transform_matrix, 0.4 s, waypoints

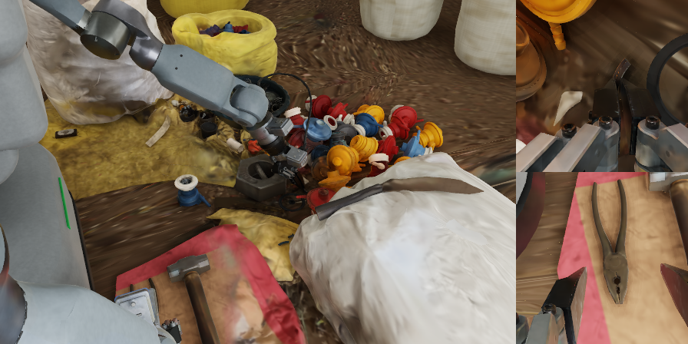R 121 -302 145, 7 67 -73, 99 -11 0, 54. L 625 20 19, 42 -27 -87, -84 -47 -26, 5. Camera 116 -747 836, 33 69 -64, 90 -44 -1
right matrix: 0.081 0.994 0.069 0.121 0.730 -0.106 0.675 -0.302 0.678 -0.004 -0.735 0.145; gripper: 0.054
left matrix: 0.339 -0.843 0.417 0.625 -0.842 -0.470 -0.266 0.020 0.420 -0.260 -0.869 0.019; gripper: 0.005

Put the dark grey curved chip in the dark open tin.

right matrix: 0.081 0.994 0.068 0.121 0.730 -0.106 0.675 -0.302 0.679 -0.005 -0.734 0.145
left matrix: 0.313 -0.841 0.441 0.628 -0.837 -0.464 -0.291 0.012 0.450 -0.278 -0.849 0.077; gripper: 0.000
